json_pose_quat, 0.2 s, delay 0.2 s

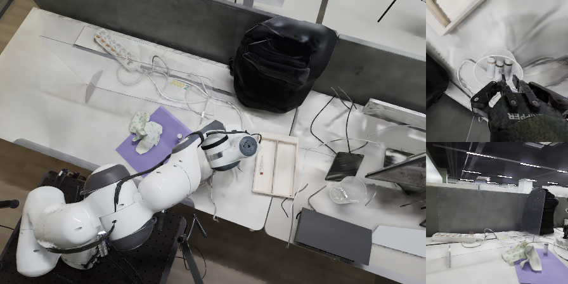R 520 -419 68, 20 28 -94, -94 32 -10, 27. Camera 172 -488 1243, 29 10 -95, 32 -95 0
{"arm": {"position": [0.520, -0.419, 0.068], "rotation": [0.165, -0.579, 0.797, 0.057], "gripper": 0.027}}

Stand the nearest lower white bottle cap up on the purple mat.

{"arm": {"position": [0.525, -0.420, 0.052], "rotation": [0.176, -0.582, 0.791, 0.071]}}
